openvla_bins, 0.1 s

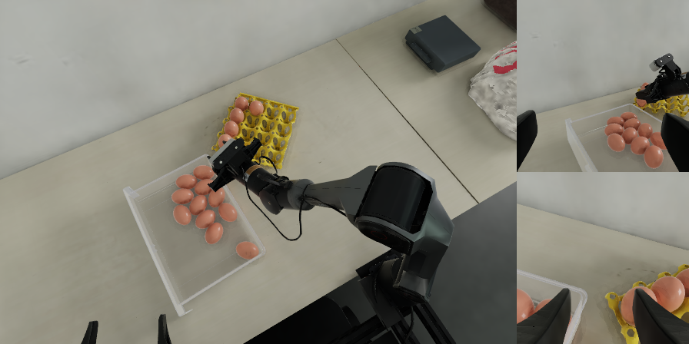R -100 -50 717, -64 -44 63, 68 -70 20, 48. L -210 250 449, -8 -91 40, 99 -3 12, 99. Camera 755, -1 -39 -92

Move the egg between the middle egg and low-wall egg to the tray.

128 141 123 130 142 93 123 128 128 128 128 128 128 255
